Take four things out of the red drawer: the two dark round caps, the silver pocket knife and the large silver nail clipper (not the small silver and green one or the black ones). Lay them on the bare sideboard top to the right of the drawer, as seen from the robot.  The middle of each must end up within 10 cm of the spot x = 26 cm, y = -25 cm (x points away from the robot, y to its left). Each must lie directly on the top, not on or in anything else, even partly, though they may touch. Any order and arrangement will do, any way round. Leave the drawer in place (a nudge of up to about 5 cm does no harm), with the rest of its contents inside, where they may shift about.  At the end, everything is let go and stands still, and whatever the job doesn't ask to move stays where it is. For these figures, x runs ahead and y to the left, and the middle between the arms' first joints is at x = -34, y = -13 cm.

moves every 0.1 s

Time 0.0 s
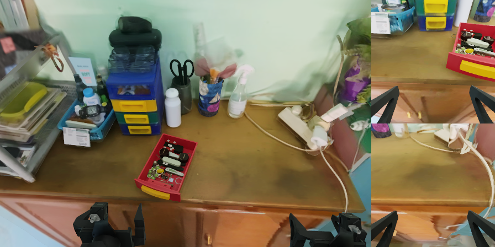C546 R578634300503539592600500496099e585643183 L460630305500535594600501500099e448643189

L500496500500500500460
L498494499500500501460
L500488500498504504460
L501483501497507507464
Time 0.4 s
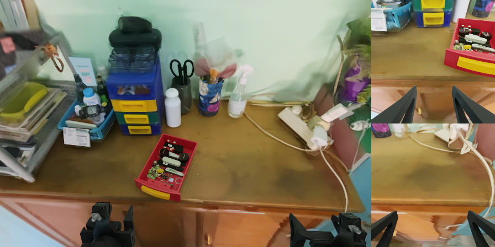C546 R578634300503539592600500496099e585643183 L461629304502539592600503496042e446642190

L502474509497513512480
L506473513495517515494
L506474518495518519500
L510479519494520519500
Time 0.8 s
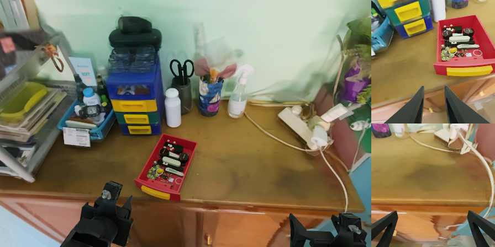C546 R578634300503539592600500496099e585643183 L466621308517549586593522469028e432637204

L511486522492521519500
L508492525491520520500
L509495527491520520500
L509497527490519520500
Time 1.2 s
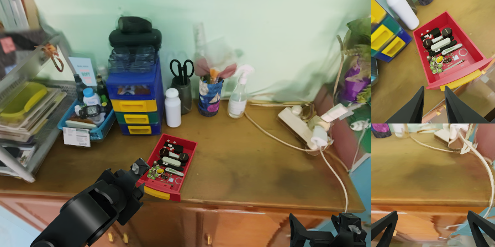C546 R578634300503539592600500496099e585643183 L474617316528564571568539438028e421624225

L508500527490519520500
L507501528490519520500
L505504527490518520500e491449551
L506504527490517519500e496446549
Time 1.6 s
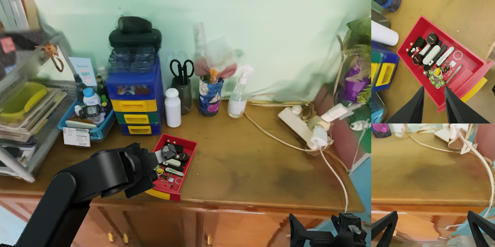C546 R578634300503539592600500496099e585643183 L481616324529580553533544417028e419607246

L502506525490516520500
L503506525490515518500
L506507523490514516500
L511507521491514515500e522453537
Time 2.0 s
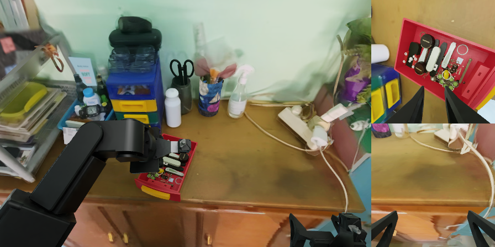C546 R578634300503539592600500496099e585643183 L485618332519591537499538408028e424590262

L509506519492513513500e522453532
L501505518493511515500
L503506517494509513500
L506507514494509511500
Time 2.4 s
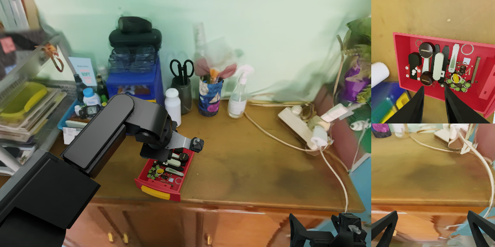C546 R578634300503539592600500496099e585643183 L488620337510596528477529407028e434576272

L504505512495506508500e527469517
L502502512496504507500e522468514
L495501512499502507500
L501502508
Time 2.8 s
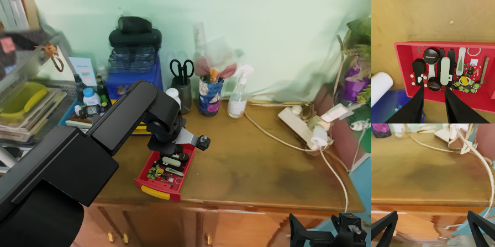C546 R578634300503539592600500496099e585643183 L491622341504597522466522409028e443566277

L499504505
L498502504e504487503
L498500504e503485503
L494496504501499503500
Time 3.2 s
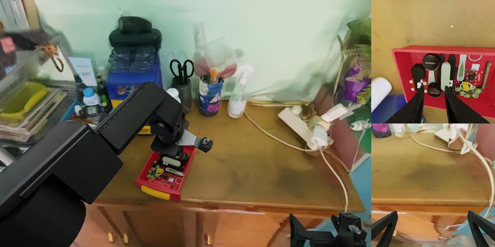C546 R578634300503539592600500496099e585643183 L493623341504598521465521409028e445564278

L494497504501498502500
L495499503
L495499503
L496498503
L496498503
L496498503
L496498502
L497498502
L497498503
L497498502
L497498502
L497498502
L497498502
L497498502
L497498502
L497498502
L497498502
L497498502
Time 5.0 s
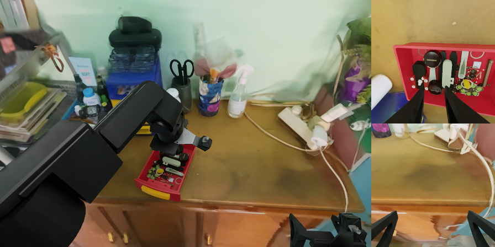C546 R578634300503539592600500496099e585643183 L492623342503598521466521408028e445563278

L497499502
L498499501
L498500501
L498500501
L498500501
L497500501
L498500501
L496502501500499502500
L494504500500499503500
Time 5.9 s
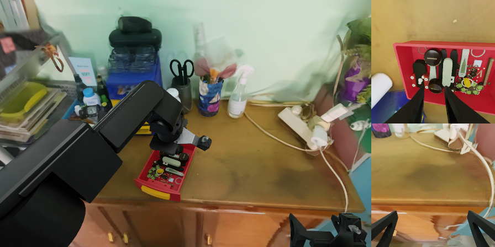C546 R578634300503539592600500496099e585643183 L491623342501598521466521408028e446563278

L493506500500499503500
L494507499500499503500
L494509498500499503500e499494500
L495510497499500502500e500493501
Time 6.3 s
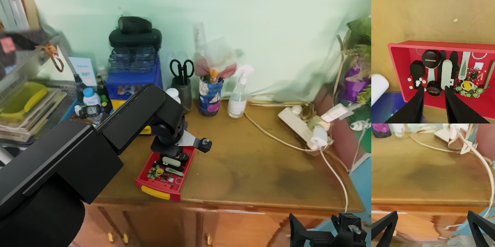C546 R578634300503539592600500496099e585643183 L491626341499598521467519408028e446562278

L491507498500501505500
L494503500
L497503499
L498506497499500500500
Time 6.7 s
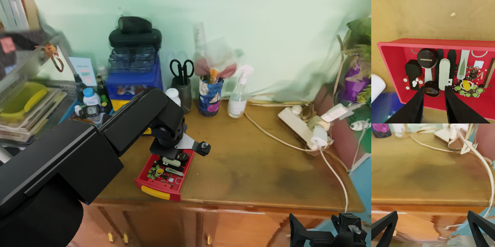C546 R578634300503539592600500496099e585643183 L490627341496598521466519408028e446562278

L497509495e499497500
L497508496498499500500e499495500
L493507497
L496503499
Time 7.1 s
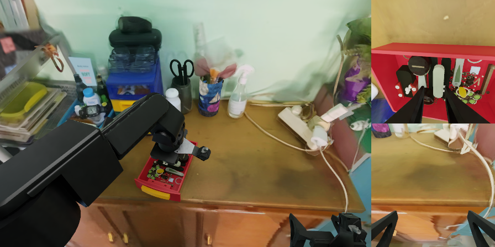C546 R578634300503539592600500496099e585643183 L490630339496598519466517407028e447561278

L498503498499500500500
L497507497
L498509497
L498509496e500498500
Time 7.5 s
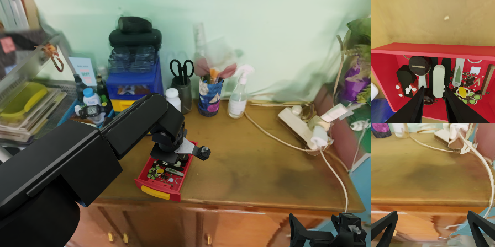C546 R578634300503539592600500496099e585643183 L490631339497598519467517407028e447561278

L497508496498500500500e501497500
L494509494498501502500
L495505498
L497507497499500500500
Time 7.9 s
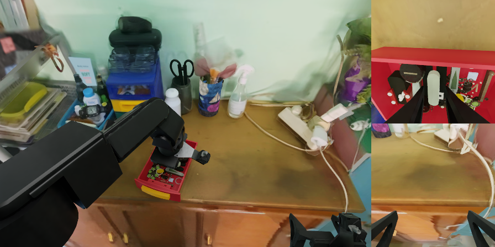C546 R578634300503539592600500496099e585643183 L490633338497598517466515407028e447561278

L497509495498500500500
L497508496
L498506497
L497505497e501498500
L497506497e501498500
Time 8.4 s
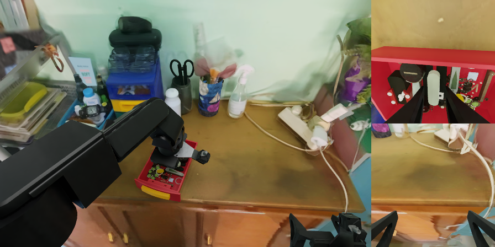C546 R578634300503539592600500496099e585643183 L490633338497598517467515407028e447560278

L496506497
L497505497
L497505497
L497505497
L497505498
L497505498499500501472
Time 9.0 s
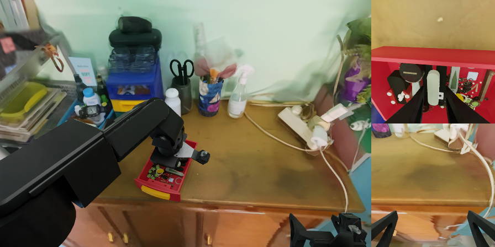C546 R578634300503539592600500496099e585643183 L490633338497598517467515407028e447560279

L497505497499500501472
L499505497499500501486
L499505497499500500487
L499505498499500500487
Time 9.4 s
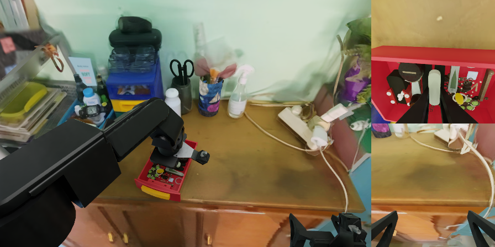C546 R578634300503539592600500496099e585643183 L489633338497598517466515407014e447560279

L499505498499500500487
L499494497
L498483498
L507468501
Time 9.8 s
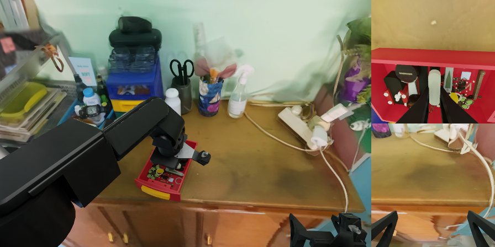C546 R578634300503539592600500496099e585643183 L490631336496599514467512406014e448559279

L515454505
L537463512506498499490
L560483513509497496490
L574501506508499495490
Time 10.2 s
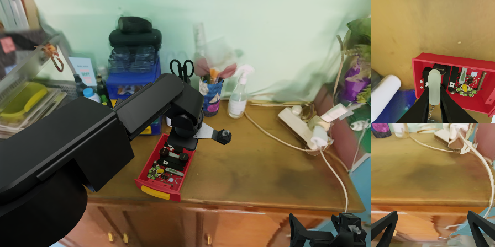C546 R578634300503539592600500496099e585643183 L505617341498597524472523407014e455552280

L571508504507498495490
L563514504506496495490
L557516505506495494490
L545525503505496495490
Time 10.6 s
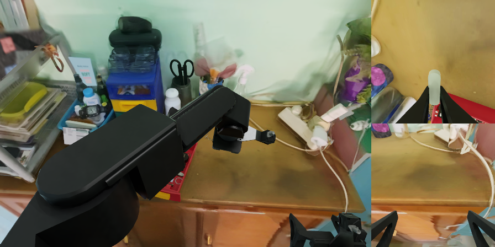C546 R578634300503539592600500496099e585643183 L531619344504593536479536409014e472555281

L535533501504497496490
L520538499501498498490
L510538497
L502530499
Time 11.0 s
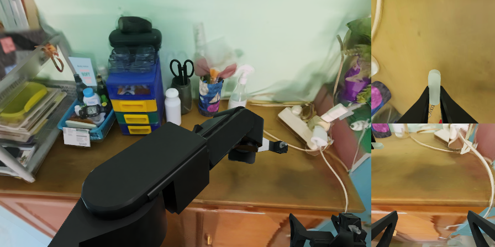C546 R578634300503539592600500496099e585643183 L540630345508592539481540410014e481561279

L498524499
L497517498e502511498
L499513497
L503510495
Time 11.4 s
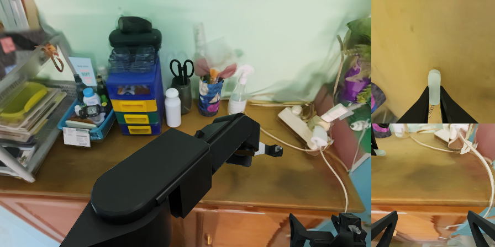C546 R578634300503539592600500496099e585643183 L538634346505592540482540410014e483563279

L504506496
L503506496
L503506496
L503506496
L503506496
L503506496
L503506496
L502505496
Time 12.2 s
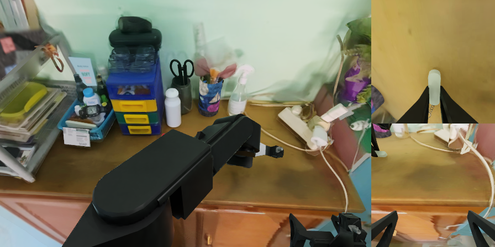C546 R578634300503539592600500496099e585643183 L539635345506592539482540410014e483563279

L501503498
hold
hold
hold
L500500500501499500532
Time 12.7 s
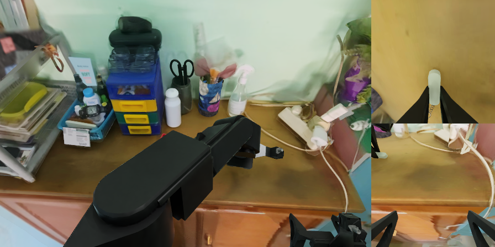C546 R578634300503539592600500496099e585643183 L539635345506592539483539410016e483564279

L500500500500499500532
L500501499499500500526
L499502498499501500507
L500503497
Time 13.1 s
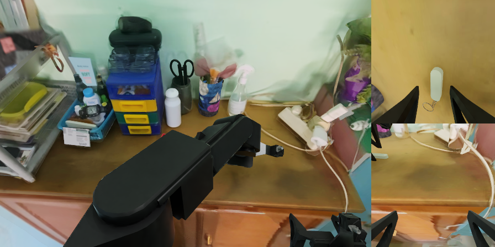C546 R578634300503539592600500496099e585643183 L539634346506592540484540410043e483564279

L500503497
L499503498
L497492498
L495480498
L483465501498501501500
L463456506497500503500
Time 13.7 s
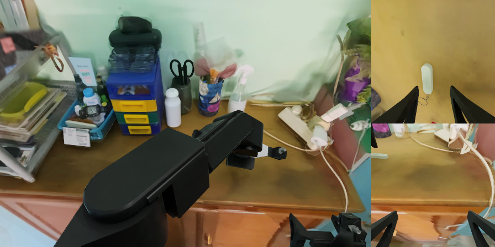C546 R578634300503539592600500496099e585643183 L536630342504594533481534408044e479562279

L443455515499498504500
L436465515498498504500
L434483509496499504500
L436490509496498504500
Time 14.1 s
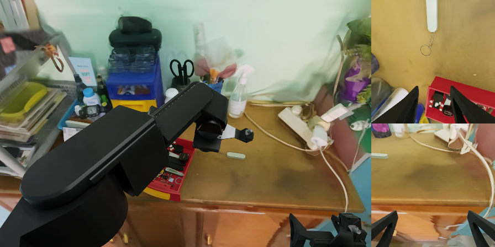C546 R578634300503539592600500496099e585643183 L513621346498596528479527406044e465556281

L440493509497498504500
L445495510497498504500
L450500509498498505500
L455502508499497504500e486498498
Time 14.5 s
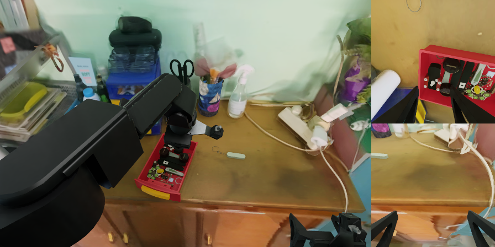C546 R578634300503539592600500496099e585643183 L495622348493597523478521405044e458554280

L466501506e486499498
L477501504
L485500502
L489499501
